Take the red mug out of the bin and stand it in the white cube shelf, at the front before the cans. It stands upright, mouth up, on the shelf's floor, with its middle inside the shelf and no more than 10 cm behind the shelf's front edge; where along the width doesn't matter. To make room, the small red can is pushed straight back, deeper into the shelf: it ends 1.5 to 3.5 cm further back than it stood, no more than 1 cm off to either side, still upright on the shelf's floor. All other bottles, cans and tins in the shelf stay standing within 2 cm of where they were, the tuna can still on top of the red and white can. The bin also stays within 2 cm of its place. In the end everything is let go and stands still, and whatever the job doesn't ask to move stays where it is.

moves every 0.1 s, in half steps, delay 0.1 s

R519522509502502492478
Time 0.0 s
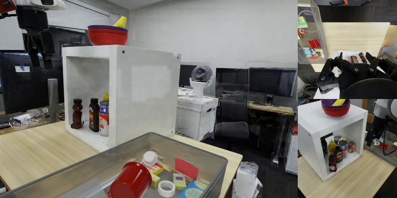C512 R414513392506599511422498563088e338440290

R535546518501504484478
R552566527503504478481
R545558520499504480492
R549560519499506478479
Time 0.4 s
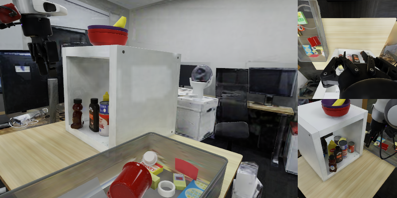C512 R419520395513598513423502563066e339439293

R555560523501508474478
R561566525502508472482
R549554519501506478493
R549556519501506478478
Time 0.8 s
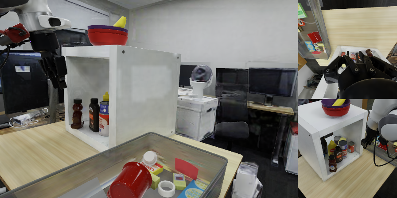C512 R426529399524596513425510565044e341437299

R555558523503506476478
R559562525503508474481
R547554519501506480492
R543550520501506482479
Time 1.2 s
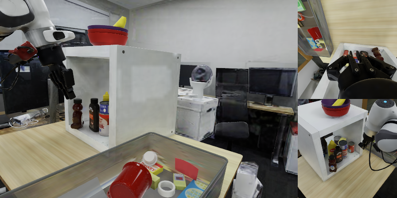C512 R432536402534593513428517567022e344436305

R539540520501504484478
R537536518503504484479
R531530514503504486490
R527526513503504488500
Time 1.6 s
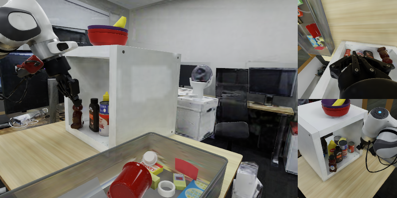C512 R437543404541590513430522568000e347435312

R523520509501504490500
R519516509502502492500
R519512509502502492500
R519512511502502492500
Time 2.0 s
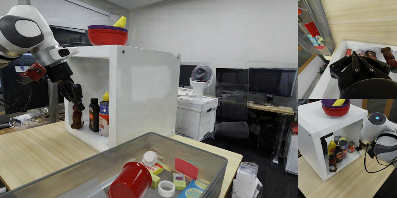C512 R440546405545589513432524569000e350435316

R521512511504502492500
R517508511504502494500
R515502509
R512498507
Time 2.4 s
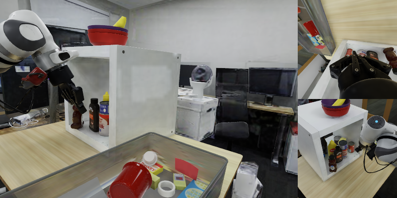C512 R441549406547587513433526569000e351435318

R510494507
R510494507
R510494507
R510494507
R510494507
R510494507
R508496508
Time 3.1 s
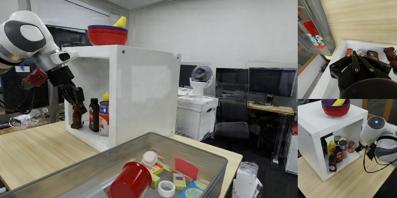C512 R441549406548587514433526570000e352435319

R506498506
R502498504
R502500502
hold
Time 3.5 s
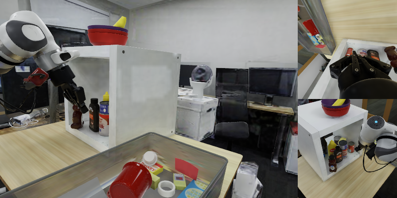C512 R442548407548587514433526570000e352435319

hold
R512520503490488495500
R524540507479476487500
R535558510473466483500
R541570516471462484500
R543574520471462486500
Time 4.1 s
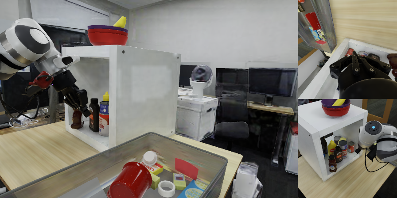C512 R445553407554584511428539558000e357436323

R545574524471462486500
R545572524469462484500
R547570521467462482500
R549570521467462482500
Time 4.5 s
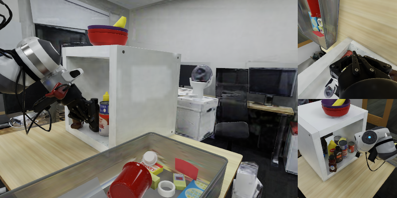C512 R452565409559580510422554531000e371438330

R549568521467462480500
R558560529475472485500
R560548535483482489500
R552532533490490493500
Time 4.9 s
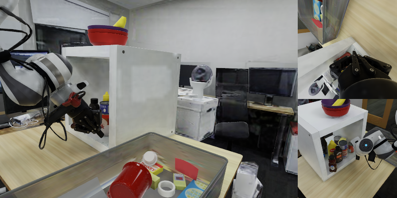C512 R458573411563577510422562512000e381442335

R546518532492494494500
R540510528494496496500
R529502520494498496500
R525500517494498496500
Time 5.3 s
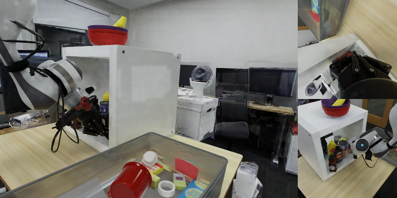C512 R464577416563576511423563510000e388446338

R523500515494498496500
R521500513492498496500
R517500509492498496500
R515500509492498496500
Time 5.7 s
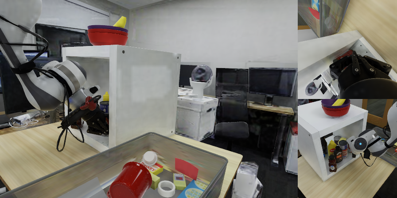C512 R467577419564576512423563509000e390448339

R515500509492500496500
R517498509492500496500
R519498511492500498500
R514500507492500498500
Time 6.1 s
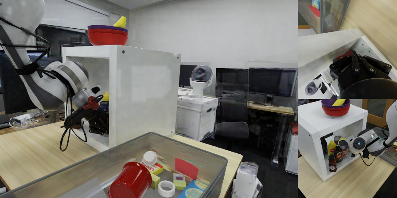C512 R468577421564576512423564509000e392449340

R510500503492500498500
R506502498492500498500
R504500496492500498500
R504500496492500498500
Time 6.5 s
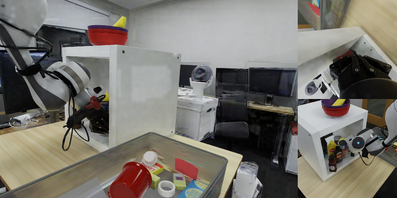C512 R469577421564576512423564509000e392449341

R502498496492500498500
R502498496492500498500
R502498496494500498500
R502498496494500498500
R502498496494500498500
R502498496494500498500
R502498496494500498500
R502498496494500498500
R502498496
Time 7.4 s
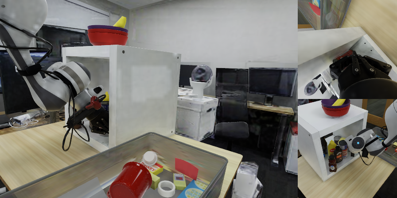C512 R469577421565576511424564507000e392450341

R502498496
R502498496
R500498496
R500498496
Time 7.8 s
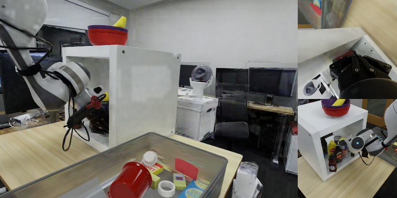C512 R470577421565575510424564507000e392449342

R500498498
hold
R477490479
R454484460
R443480451
R432466434502508504500
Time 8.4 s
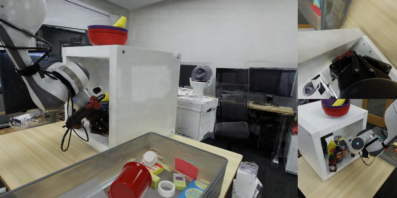C512 R467577419564576510424564505000e390448341

R426454422507514510500
R430452424509516512500
R438446421513522517500
R449444417515526523500
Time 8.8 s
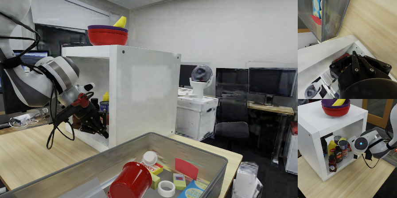C512 R460574413561579507421560512000e383444337

R459442418518530529500
R465440418518532531500
R468440422520534529500
R468442424520534529500
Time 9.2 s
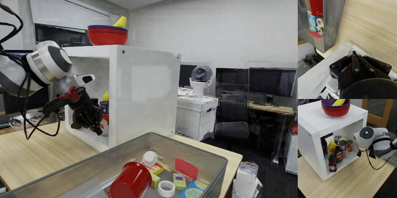C512 R455566403547588504416543534000e372439330

R472444421520532529500
R478444419520532529500
R491444410518530529514
R499446406514530531507
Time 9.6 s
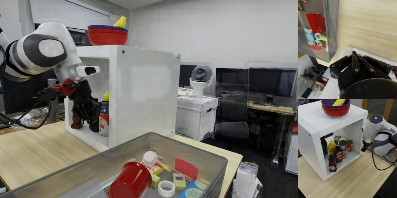C512 R454560395533594506418526550002e364436324

R498460426509520524500
R510466431507514520506
R524472435505510520511
R538472430505508522508
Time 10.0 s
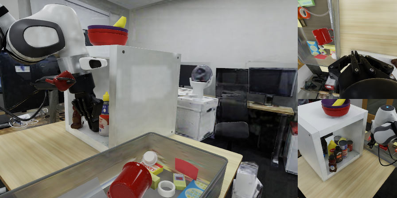C512 R456554384522597509422512561014e359435319

R533476448503506516500
R541480452503502516511
R549486453501496520511
R563490446501494524508
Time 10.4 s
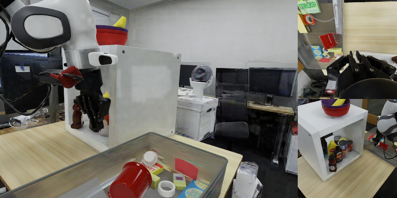C512 R463550375513599511422503563030e362435318

R573500448498484530500
R577508452496476534500
R572520468494468536506
R569526480494466538506
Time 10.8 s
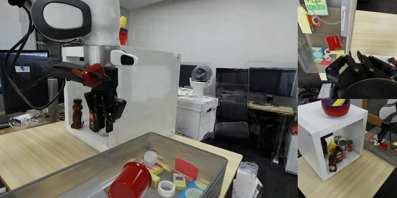C512 R470549367499599511417493556030e369436320

R562532493494462536505
R558534497494462536500
R552534501494460536500
R550532501494460536500
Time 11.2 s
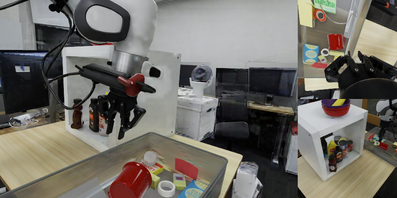C512 R477553365479598505410479539036e385442326

R540522500495472524500
R540522498495474522500
R534518496495476520500
R532514492493476520500
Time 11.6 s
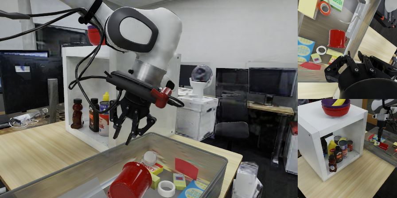C512 R481556367466594500409467524036e397449332

R528510490493484514500
R527512488493484512500
R525512487493482514500
R525510485493480514500
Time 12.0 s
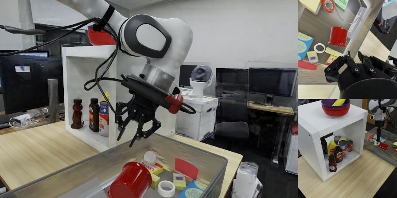C512 R483558368459591495410460515036e404455335

R529512486493480516500
R527512486493486512500
R523508487494492506500
R519506485496496502500
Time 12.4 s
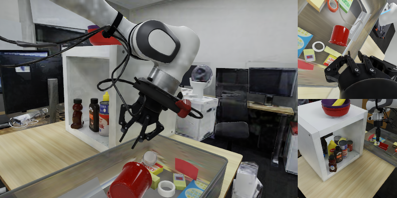C512 R485560368453588489412454507036e409461338

R513500483
R511496481
R509496481
R507496482
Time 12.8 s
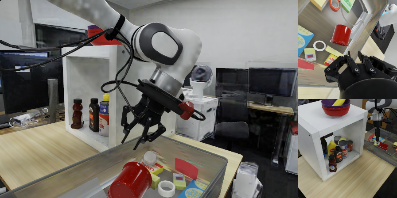C512 R486560369453588489412454506036e411462338

R507498482
R507498482
R507498482
R507498482
R507498482
R507500486
R506500492
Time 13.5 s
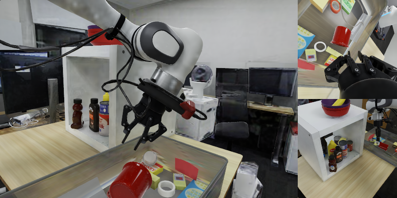C512 R486560367453588488412453506036e411462337

R502502498
hold
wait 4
R498526504498494508500
R498550508497488516500
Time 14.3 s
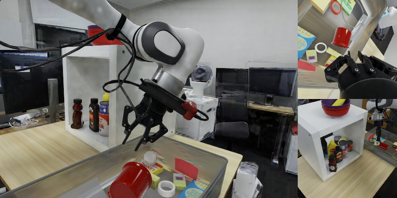C512 R486560366452587487412453506036e413464337

R499572510499480522500
R503582510499478524500
R506566508501482518500
R506550496499486514500
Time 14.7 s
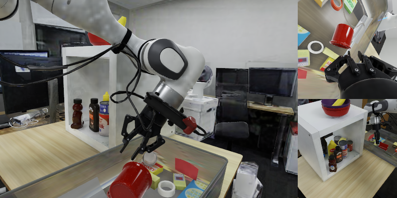C512 R485569367445582482417444501036e417471340

R503532488497488512500
R503516486496492508500
R501510484496494506500
R499506484494494504500
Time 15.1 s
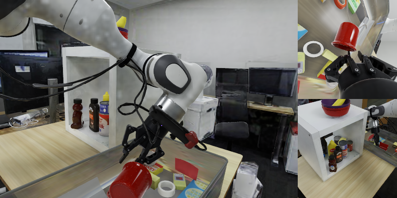C512 R484575366441577477421439500036e421478341

R497506482494496504500
R497504488
R497504488496498502500
R497504484496498502500
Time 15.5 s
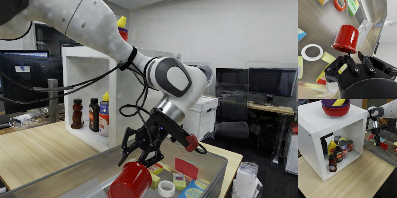C512 R483576363440575474422438501036e422480342

R497504482494498502500
R497504482494498502500
R497504486
R500502492
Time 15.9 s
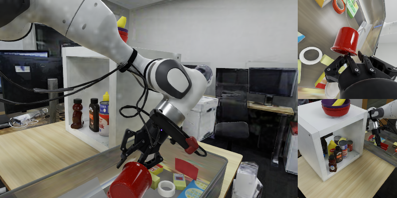C512 R483577361439574472423437502036e422480342

R500500494498500500464
R500500496498500500464
R502500496498500500468
R502500498498500500479
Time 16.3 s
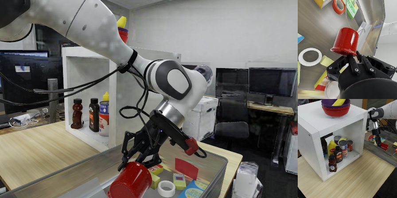C512 R483577361438574472423436502018e422480342

R502500498500500500486
R500506496498500500488
R500506496498500500488
R500506496500500500488
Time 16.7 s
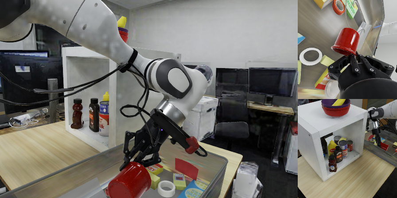C512 R483576361438574472423436502012e422480342

R500506496
R500506496
R500506496
R500506496
R500506496
R500506498
R498506500
R498506502
R498506502
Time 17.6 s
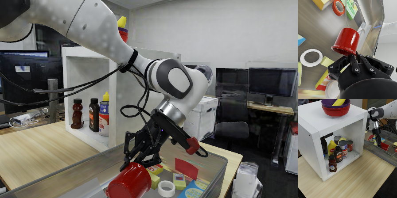C512 R483576360439574472423437503012e422480342

R498506502
R498506502
R498506502
R498506502
R498506502
R498506504
R498506504
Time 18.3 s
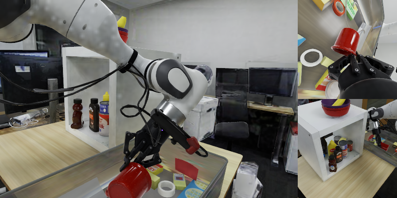C512 R483576360439574471423437503012e422480342

R498506504
R494466494
R489428483504500500490
R482388467512500495490
R471352454520500493490
R468366462518502493490
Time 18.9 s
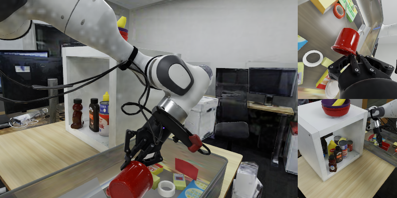C512 R484572358439575472422437500012e421477341

R457360452527502488490
R451360445535502486490
R444354435541500482490
R440344427545502479490
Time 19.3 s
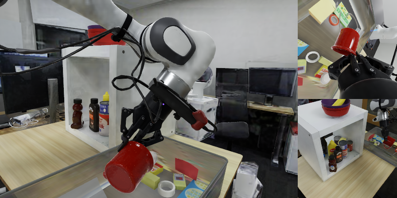C512 R483554351443580483420441493012e412462333

R445380449535502484490
R452422473521500487490
R464464496510498491490
R472488510504498496490
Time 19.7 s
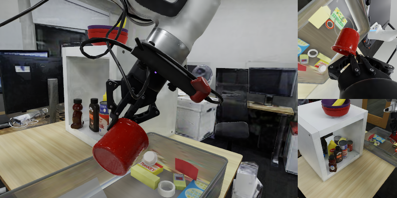C512 R478538341448586497416449485012e400449324

R481494513
R487490511
R490484509
R492480508
